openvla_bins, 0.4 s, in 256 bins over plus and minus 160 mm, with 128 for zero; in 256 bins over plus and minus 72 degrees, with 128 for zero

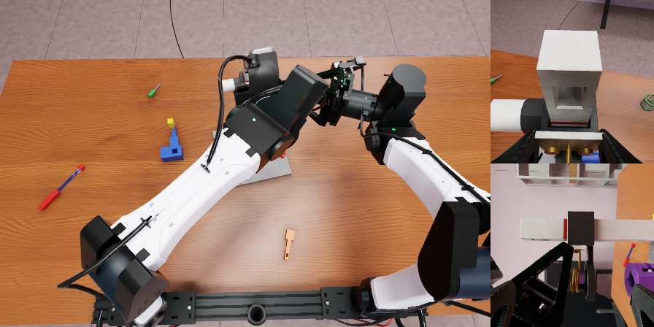R 120 -149 600, -96 -26 13, 2 37 93, 73. L 16 -158 592, -21 -60 77, 97 -22 9, 39. Camera 795, 1 -37 -93

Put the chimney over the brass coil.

135 74 185 141 160 144 203 131 136 107 129 130 128 196
